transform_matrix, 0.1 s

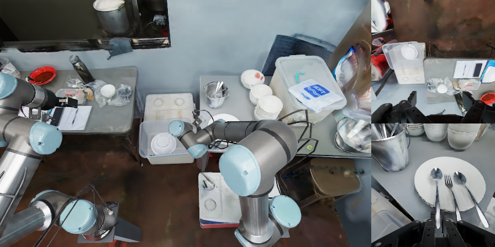R 451 -132 52, 36 -49 -79, -80 -60 1, 13. L 382 461 424, 48 2 -88, 1 100 3, 88. Camera -133 -27 1054, 55 0 -84, -2 -100 -2
right matrix: 0.477 -0.803 0.357 0.451 -0.633 -0.596 -0.494 -0.132 0.609 0.010 -0.793 0.052; gripper: 0.013
left matrix: -0.879 0.006 0.477 0.382 0.018 1.000 0.021 0.461 -0.477 0.027 -0.878 0.424; gripper: 0.088

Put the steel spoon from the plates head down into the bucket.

right matrix: 0.672 -0.632 0.385 0.476 -0.543 -0.775 -0.324 -0.144 0.503 0.009 -0.864 0.141; gripper: 0.000
